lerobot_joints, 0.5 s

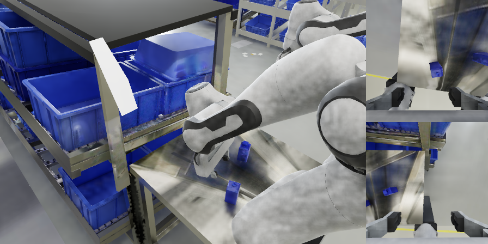R joints -1 -39 0 -156 0 116 44, 331 -302 317, 0 -1 -100, 1 -100 0, 78. L joints -7 -29 -9 -165 -18 119 27, 253 198 196, -31 -11 -95, 25 -97 3, 70. Camera -106 695 843, 58 -54 -61, -68 -73 0
{"right_j1.pos": -0.5, "right_j2.pos": -39.3, "right_j3.pos": 0.4, "right_j4.pos": -156.0, "right_j5.pos": -0.2, "right_j6.pos": 116.3, "right_j7.pos": 44.1, "right_grip.pos": 100, "left_j1.pos": -6.8, "left_j2.pos": -29.0, "left_j3.pos": -9.4, "left_j4.pos": -165.3, "left_j5.pos": -17.7, "left_j6.pos": 119.3, "left_j7.pos": 27.4, "left_grip.pos": 90}

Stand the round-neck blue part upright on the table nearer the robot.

{"right_j1.pos": -0.5, "right_j2.pos": -39.3, "right_j3.pos": 0.4, "right_j4.pos": -156.0, "right_j5.pos": -0.2, "right_j6.pos": 116.3, "right_j7.pos": 44.1, "right_grip.pos": 100, "left_j1.pos": -11.8, "left_j2.pos": -16.0, "left_j3.pos": -12.6, "left_j4.pos": -166.3, "left_j5.pos": -28.8, "left_j6.pos": 126.9, "left_j7.pos": 22.7, "left_grip.pos": 93}
